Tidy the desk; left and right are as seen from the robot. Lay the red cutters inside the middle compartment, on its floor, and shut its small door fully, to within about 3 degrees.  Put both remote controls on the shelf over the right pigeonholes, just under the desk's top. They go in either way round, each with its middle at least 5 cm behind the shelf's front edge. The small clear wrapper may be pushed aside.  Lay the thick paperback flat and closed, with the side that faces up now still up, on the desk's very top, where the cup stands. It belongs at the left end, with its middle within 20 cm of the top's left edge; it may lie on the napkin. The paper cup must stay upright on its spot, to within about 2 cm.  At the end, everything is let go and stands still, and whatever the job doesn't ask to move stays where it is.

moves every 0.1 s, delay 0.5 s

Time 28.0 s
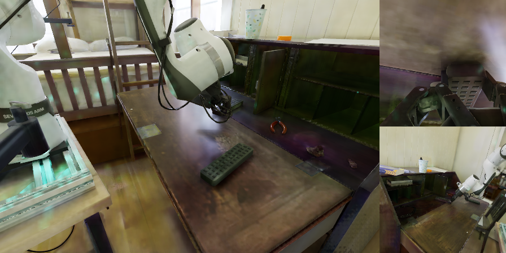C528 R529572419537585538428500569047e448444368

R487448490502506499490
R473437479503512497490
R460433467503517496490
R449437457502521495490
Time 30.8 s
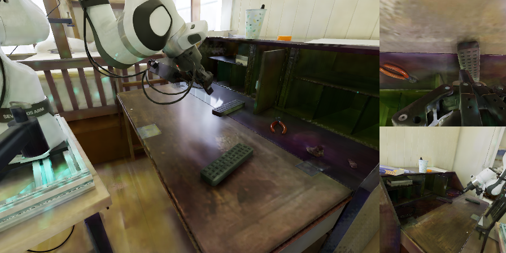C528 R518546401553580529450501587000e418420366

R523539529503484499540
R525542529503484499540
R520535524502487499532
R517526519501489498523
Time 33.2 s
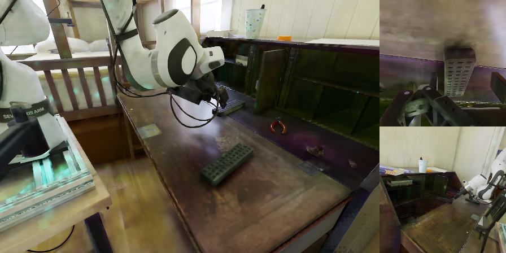C528 R526562414545578542433498574071e438435360

R500498500
hold
hold
hold
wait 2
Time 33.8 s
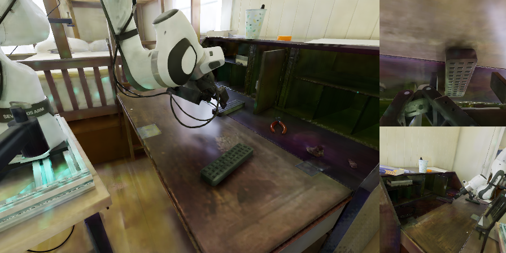C528 R526562414545579542433499574071e438435360

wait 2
R502506502
R504512505501499500500
R507521508
R509528512
R510530513501497500500
R511528514502496499500e525526498
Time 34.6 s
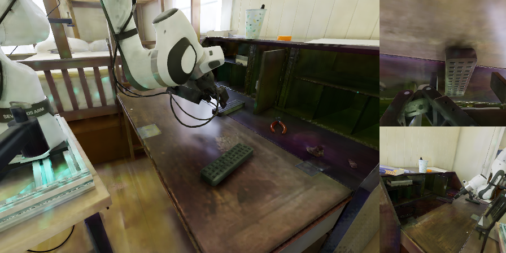C528 R526561413545579542433499574071e438434360

R512520511502497498500
R511513506503498498500
R509508506503498498500
R508504506503498498500
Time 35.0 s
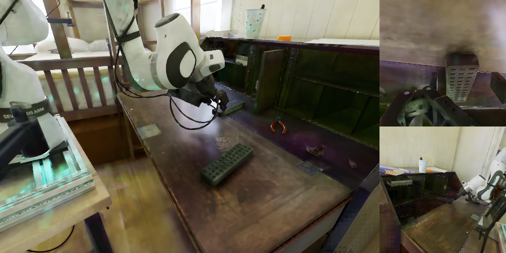C528 R526565414545580540434499575071e440436362

R507503506503498498460
R507503506503498498460
R506503506503498498460
R504503504503499499460
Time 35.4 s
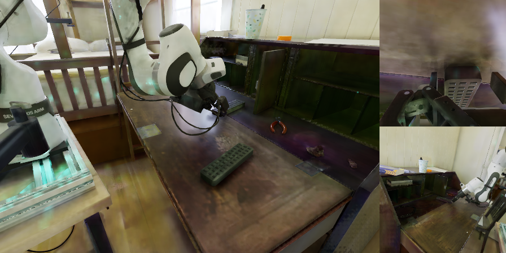C528 R527571416544580540433499574071e443439363

R503502502502499500460
R501502500501500500460
R499502499500500500460
R498502499499500501460
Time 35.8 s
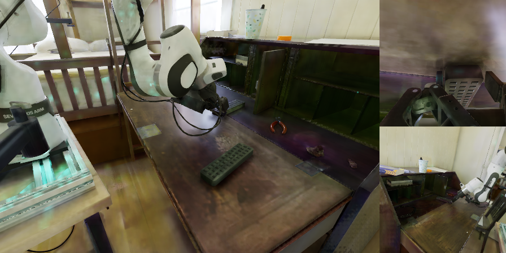C528 R528571417544580541432500573053e444440363

R497502499
R497502499
R497502499
R497502499
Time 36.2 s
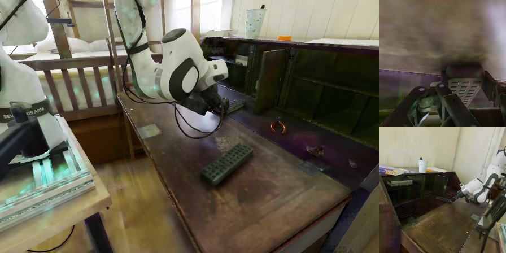C528 R530571418545578544432498573047e446442361

R497493499
R497483498
R492469491496502501490
R488454483495504500490
R477448467490508500490
R464448455486512500490
R454453446482514501490
R449455444481516501490
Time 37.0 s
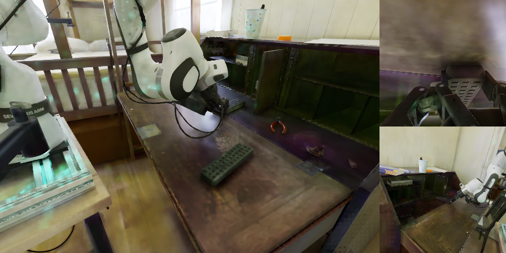C528 R529571418544578544431498573047e445441360

R462454444483517500490
R476453445485518498490
R499455450489518497490
R516459456493517497490
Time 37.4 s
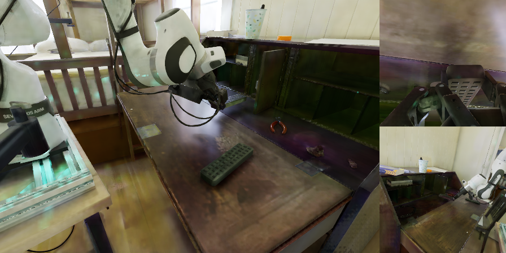C528 R525561410546581536435503576047e435432360

R532466468498515496490
R532475480501510498490
R525482489502505499490
R539482491505504499490
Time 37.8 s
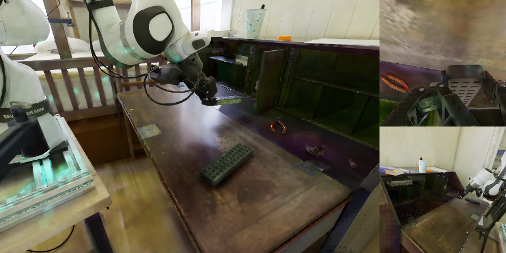C528 R517552395548586517446515583047e418420367

R560480492509504497490
R583476493513505495490
R596473498517504492490
R601473502519502490490
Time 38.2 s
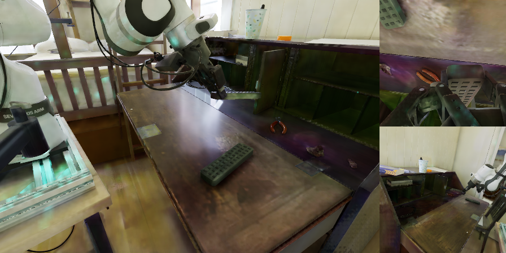C528 R524544386553585507459518589047e413418368

R598476507517500490490
R594479509515499490490
R589486516510499493490
R586493522507499495490
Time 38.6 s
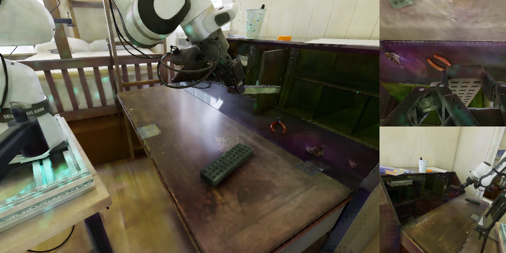C528 R538539384555583510464513592047e417421360

R584498527504499497490
R584500528
R584501527e552554525
R585501524e550558530
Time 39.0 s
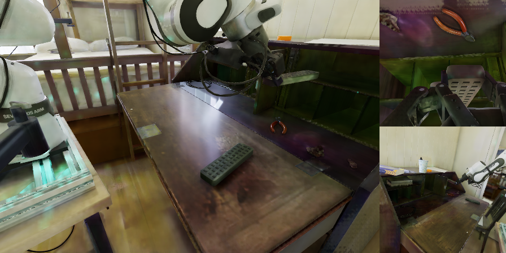C528 R564533385562575522465502594047e431432348

R577500521
R569499518
R555501511
R545502505
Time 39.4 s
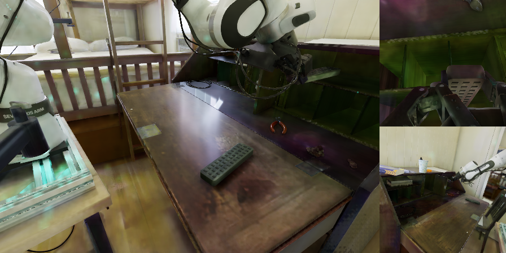C528 R584533393563573526464498593047e444445347

R535502501
R528502499
R519501498
R513501498
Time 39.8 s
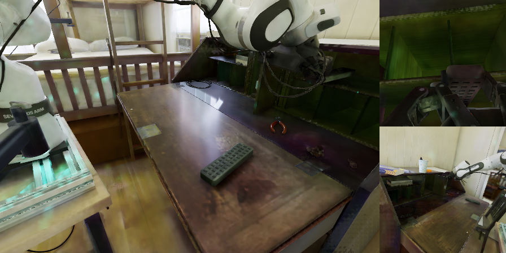C528 R602535401563573526464498593047e455459355

R508502498
R506502498
R504502498
R504502498
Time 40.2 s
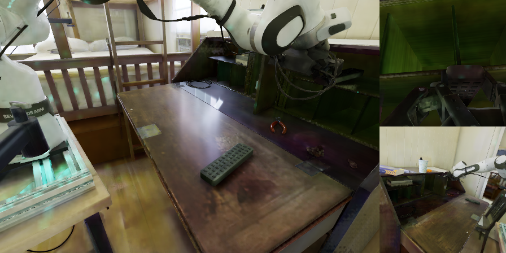C528 R611537403564572526464498593047e460468358

R503502498
R502502498
R502502498
R502502498
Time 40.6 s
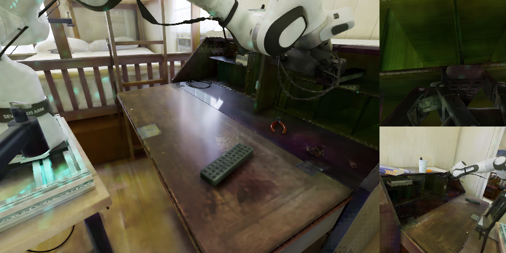C528 R613537403565571526465498593047e461470359

R502502498499500501517
R501502498499500501517
R501502498499500501517
R501500499500501500511
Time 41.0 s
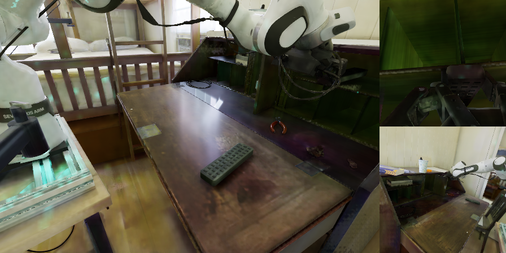C528 R613536403565571526464498593047e461471360

R501497500
R500496500
R500496500
R500496500
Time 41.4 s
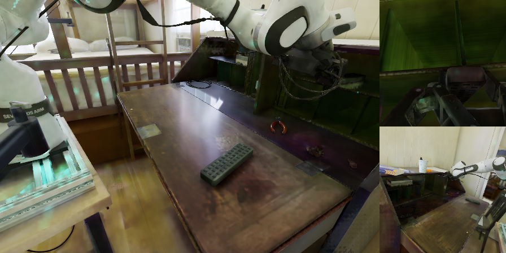C528 R613537403564572526464498593057e461471360

R500497500
R500497500
R499497501
R499498501
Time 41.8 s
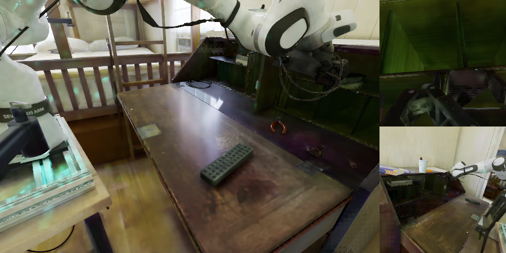C528 R614538402564572525465499594064e461471361

R492493498
R485488495
R464486487
R444486480
R425490473
R412493470499501503500
R413498473500506507507
R418502478501510511507
R431507484503518515505
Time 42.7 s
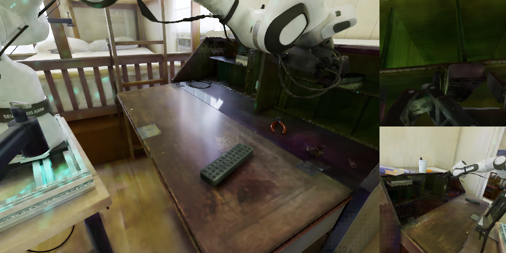C528 R612535401565571525466498594064e460467359

R444510485504525519500
R453513485505531521500
R459513485505533523500
R463513486505535522500
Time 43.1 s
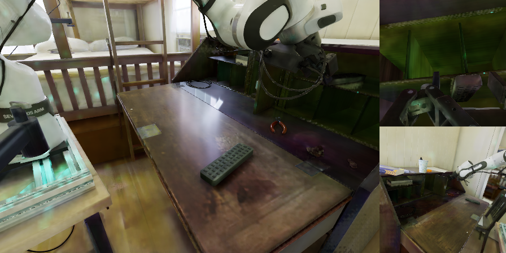C528 R595533392565573524470496595068e450452352

R465514485505536521500e490484529
R467515485505538519500e494489526
R469516486505538518500
R471516487504539517500
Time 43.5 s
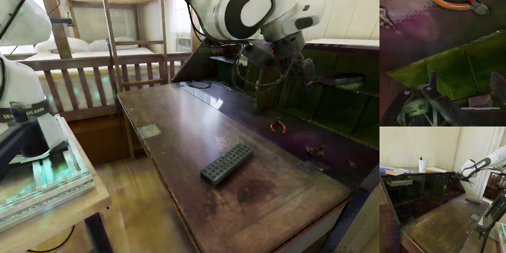C528 R582537386555582513496487599071e443441356

R472517487503539516500
R474518487502539516500
R474519487501539515500
R476520488500540514500
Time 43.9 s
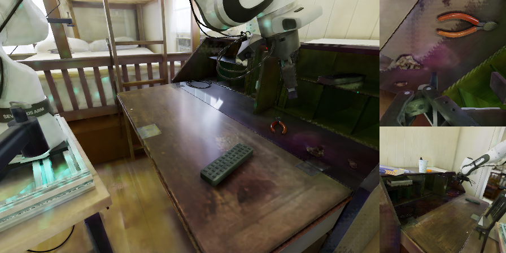C528 R573541380539592500536484592071e441437364

R478522488498540513500
R479524488497540512500
R480526488495540512500
R480526488493540511500
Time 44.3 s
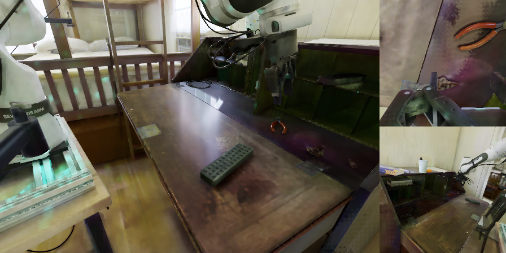C528 R566545375523597491572490569071e441436368

R480526488491540510500
R480526488488540509500
R480526488486539508500
R480526487484538507500
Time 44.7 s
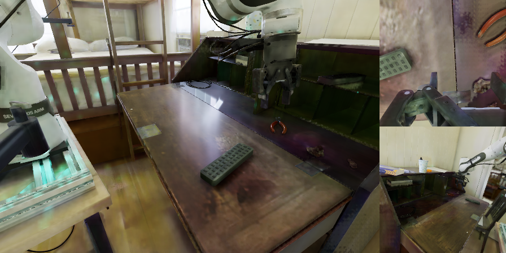C528 R558548369505598483594500533071e444438372

R481525486482538507500
R481525486481536506500e523538519
R482525486479535505500e523541518
R484523488481530504500
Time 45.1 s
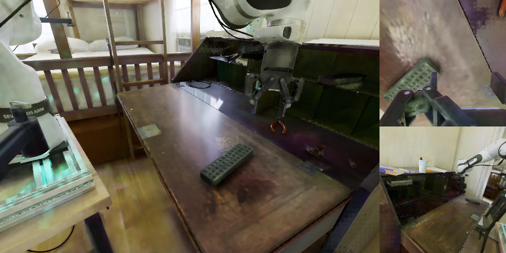C528 R552553364488596476599510491071e448443375

R487522490483526504500
R490519493488519504500
R493516494491513503500
R496513496495508503500
